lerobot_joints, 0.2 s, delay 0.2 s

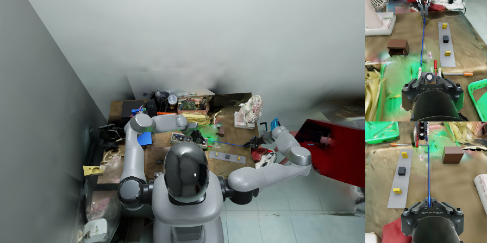R joints -14 25 -64 55 37 22 -56, 407 -444 27, 13 56 -82, 97 -25 -2, 8. L joints 167 85 -77 -61 -68 2 32, 452 -152 48, -12 -57 -81, -98 22 -1, 26. Camera -193 9 1502, 49 -1 -87, -6 -100 -2
{"right_j1.pos": -14.2, "right_j2.pos": 24.8, "right_j3.pos": -63.6, "right_j4.pos": 55.1, "right_j5.pos": 37.4, "right_j6.pos": 21.7, "right_j7.pos": -56.3, "right_grip.pos": 8, "left_j1.pos": 167.1, "left_j2.pos": 84.6, "left_j3.pos": -76.9, "left_j4.pos": -61.1, "left_j5.pos": -68.4, "left_j6.pos": 2.0, "left_j7.pos": 32.4, "left_grip.pos": 25}

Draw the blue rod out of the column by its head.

{"right_j1.pos": -12.6, "right_j2.pos": 28.8, "right_j3.pos": -63.2, "right_j4.pos": 49.1, "right_j5.pos": 37.5, "right_j6.pos": 22.0, "right_j7.pos": -58.7, "right_grip.pos": 0, "left_j1.pos": 167.1, "left_j2.pos": 84.6, "left_j3.pos": -76.9, "left_j4.pos": -61.1, "left_j5.pos": -68.4, "left_j6.pos": 2.0, "left_j7.pos": 32.4, "left_grip.pos": 0}
